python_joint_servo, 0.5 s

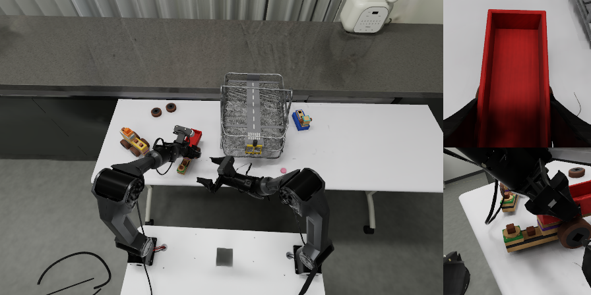R joints 43 114 -42 -29 -57 22, 283 83 95, 38 90 -21, 89 -42 -16, 99. L joints -16 100 -50 -12 7 12, 397 171 71, 59 -18 -79, -29 -96 0, 52. Camera -130 -2 938, 52 3 -85, 5 -100 -1
right.servo_j([0.751, 1.995, -0.735, -0.509, -0.998, 0.388])
right.gripper.move(0.099)
left.servo_j([-0.276, 1.753, -0.877, -0.210, 0.125, 0.206])
left.gripper.move(0.052)

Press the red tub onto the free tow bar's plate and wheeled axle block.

left.servo_j([-0.276, 1.748, -0.879, -0.201, 0.128, 0.197])
left.gripper.move(0.066)
